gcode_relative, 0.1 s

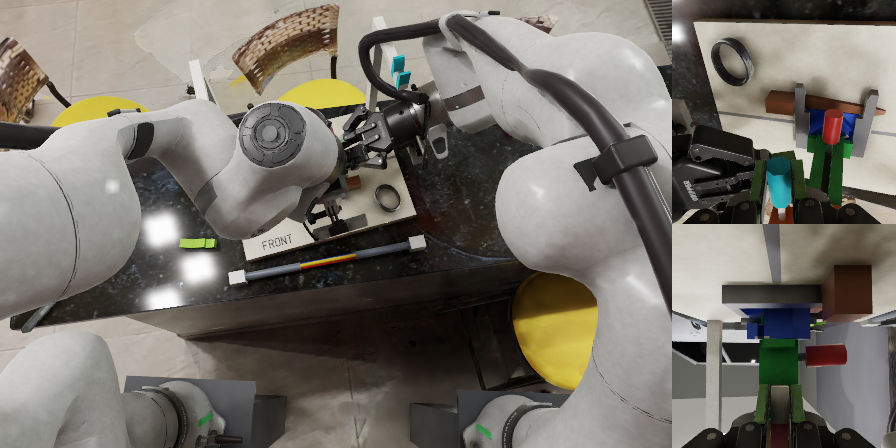R 494 30 105, -27 88 -40, -96 -30 1, 12. L 423 25 175, 32 -18 -93, -28 92 -27, 16. Camera 75 5 917, 32 2 -95, 4 -100 -1

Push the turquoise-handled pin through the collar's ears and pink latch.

T1 G91 G1 X0.0 Y0.0 Z0.0 A0.0 B0.0 C0.0 S0.1
T2 G91 G1 X-0.7 Y-0.2 Z-0.2 A0.0 B0.0 C0.0 S0.2
